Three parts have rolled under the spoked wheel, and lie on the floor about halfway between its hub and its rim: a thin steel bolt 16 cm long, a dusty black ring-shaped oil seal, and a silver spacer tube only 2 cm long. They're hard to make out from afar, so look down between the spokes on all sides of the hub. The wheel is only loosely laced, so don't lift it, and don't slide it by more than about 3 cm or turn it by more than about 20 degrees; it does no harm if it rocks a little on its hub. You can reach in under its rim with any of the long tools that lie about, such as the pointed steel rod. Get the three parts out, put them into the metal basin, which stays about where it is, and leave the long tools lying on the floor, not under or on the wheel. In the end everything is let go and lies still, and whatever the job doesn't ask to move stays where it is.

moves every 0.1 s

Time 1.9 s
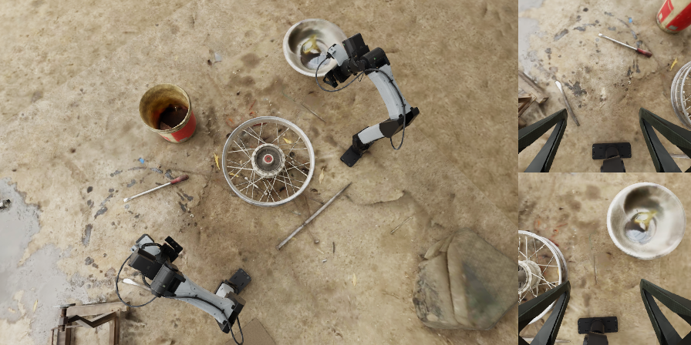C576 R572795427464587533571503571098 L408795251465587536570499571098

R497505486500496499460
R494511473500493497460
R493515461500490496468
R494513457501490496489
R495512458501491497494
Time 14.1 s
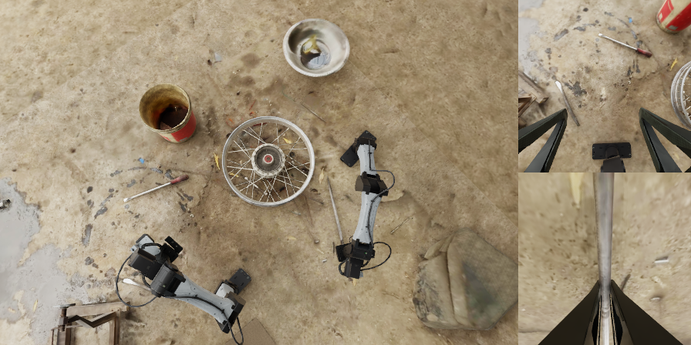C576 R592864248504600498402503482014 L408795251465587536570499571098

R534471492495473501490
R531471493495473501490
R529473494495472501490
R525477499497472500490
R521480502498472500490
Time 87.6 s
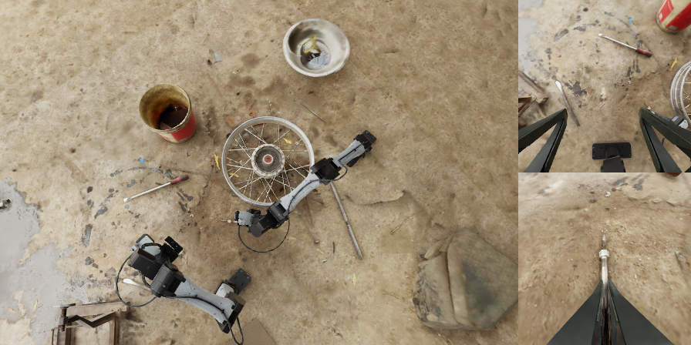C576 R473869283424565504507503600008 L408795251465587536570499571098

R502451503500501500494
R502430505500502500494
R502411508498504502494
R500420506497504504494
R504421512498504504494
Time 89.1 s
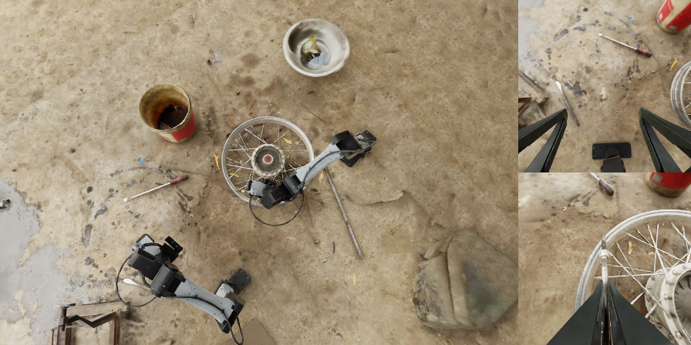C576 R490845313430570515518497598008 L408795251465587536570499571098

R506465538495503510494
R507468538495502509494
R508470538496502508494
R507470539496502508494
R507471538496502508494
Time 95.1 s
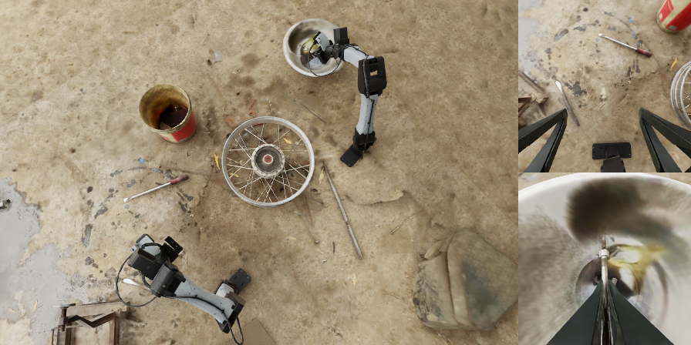C576 R566856493440568542559502581008 L408795251465587536570499571098

R499502506504498504494
R499500506504498504494
R499501505503498504494
R499502504503498504494
R499503503503498504494
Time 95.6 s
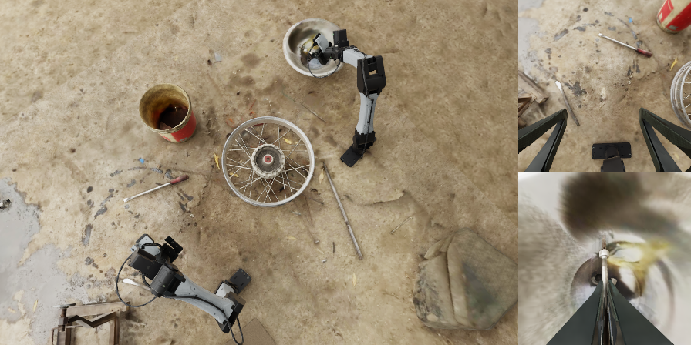C576 R566859494440568543559501581008 L408795251465587536570499571098

R499502503503498503494
R499500502502498503494
R499499502502498503494
R499499502502499502494
R499499502502499502494
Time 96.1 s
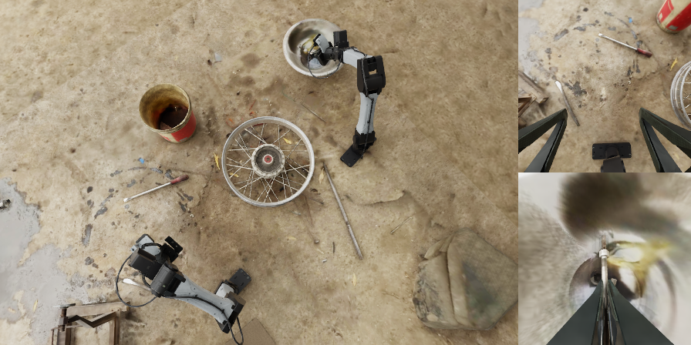C576 R566859494439567543558501581008 L408795251465587536570499571098

R499499502502499502494
R499499502
R499498502
R499498501
R499498500
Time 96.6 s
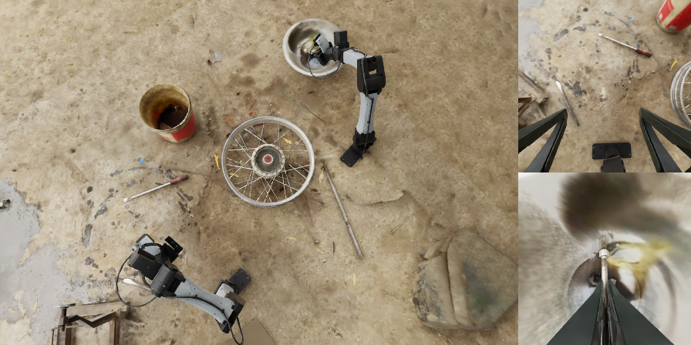C576 R566860495438565543558501581008 L408795251465587536570499571098

R499498500
R499498500
R499498500
R499498500
R499498500
R499498500
R499498500
R499498500
R499498500
R499498500
R500498500
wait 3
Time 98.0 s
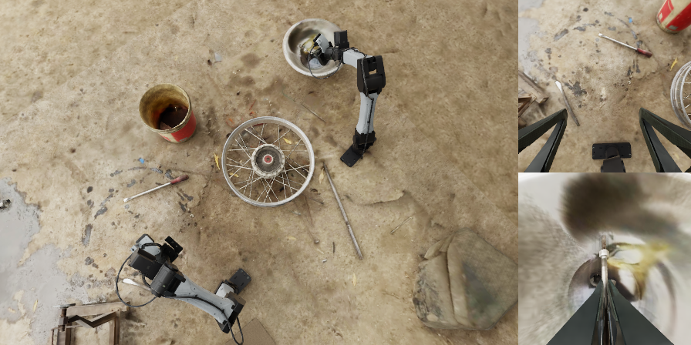C576 R565859495437565544558501582008 L408795251465587536570499571098

hold
hold
R501500500499500500526
R501500500499500500526
R500500500499500500519
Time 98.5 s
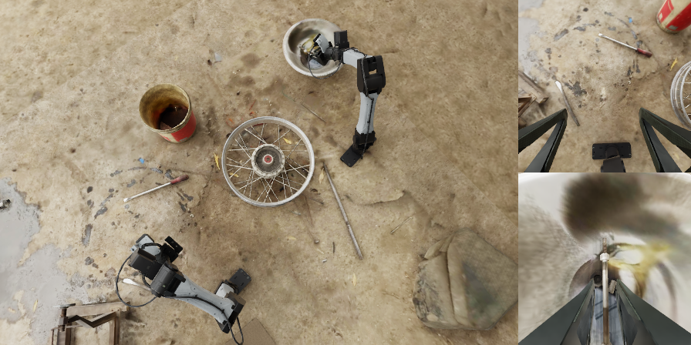C576 R565859495437564543557501582032 L408795251465587536570499571098

hold
hold
hold
R501486500
R501472499
R503460495
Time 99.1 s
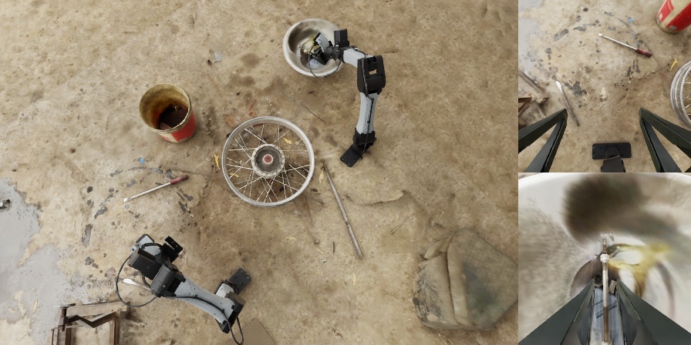C576 R565857494437565542557502582032 L408795251465587536570499571098

R504450491
R507447485
R509450482
R511455478
R512460475
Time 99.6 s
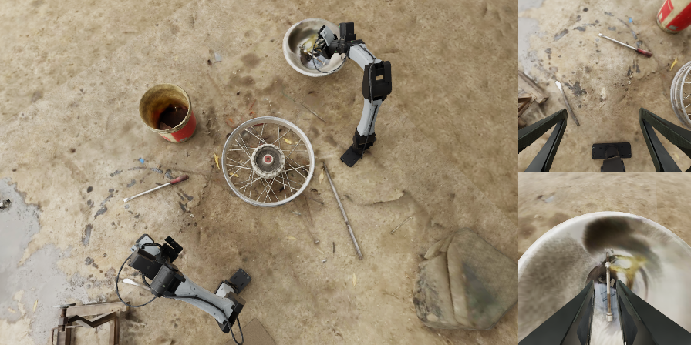C576 R567838490437564544557500582032 L408795251465587536570499571098

R512463473
R511465472
R512466471
R512467471
R509477478
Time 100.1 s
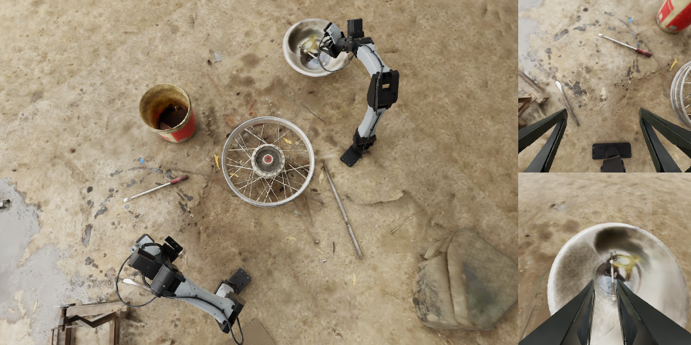C576 R571824481437564544557500582032 L408795251465587536570499571098

R505486486
R503495493
R502497496
R502495498
R502495499
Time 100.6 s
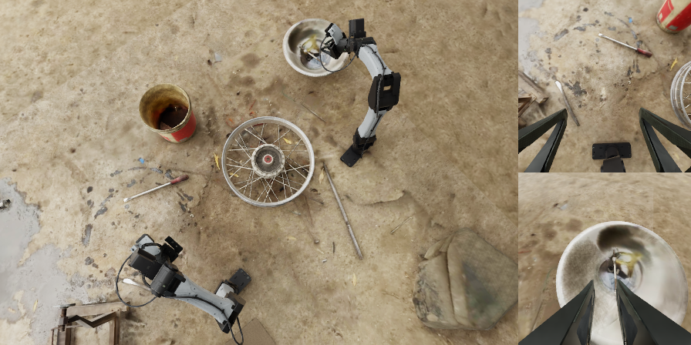C576 R571823479437565542557502582032 L408795251465587536570499571098

R501494499
R501494500
R500494500
R500495500
R500498500
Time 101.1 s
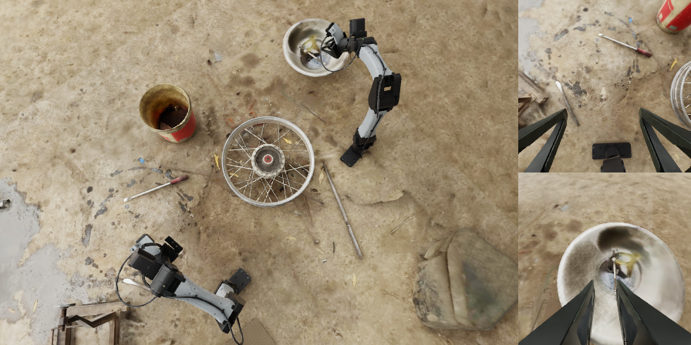C576 R572822479437565543557501582032 L408795251465587536570499571098

hold
hold
hold
hold
hold
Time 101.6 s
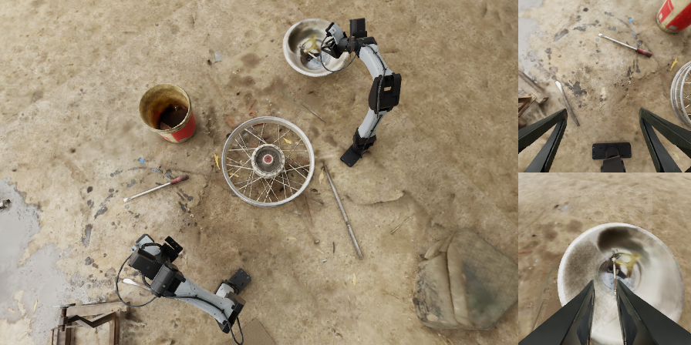C576 R572822478437565543557501582032 L408795251465587536570499571098

hold
hold
hold
hold
hold
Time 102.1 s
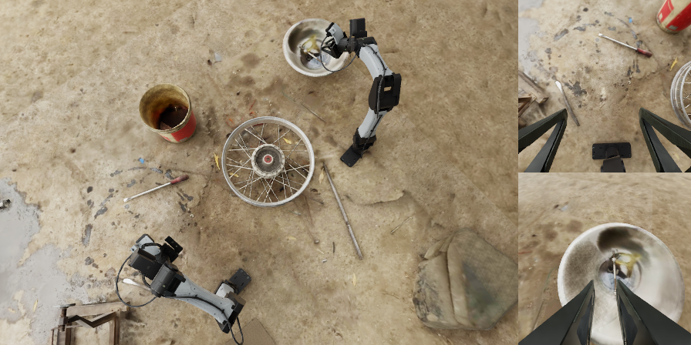C576 R572822478437565543557501582032 L408795251465587536570499571098

hold
hold
hold
hold
hold
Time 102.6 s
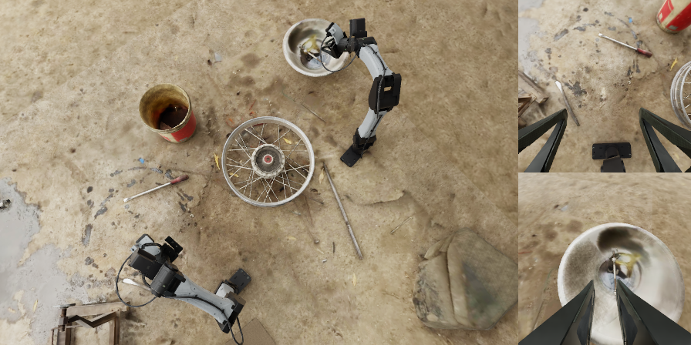C576 R572822478437565543557501582032 L408795251465587536570499571098

done
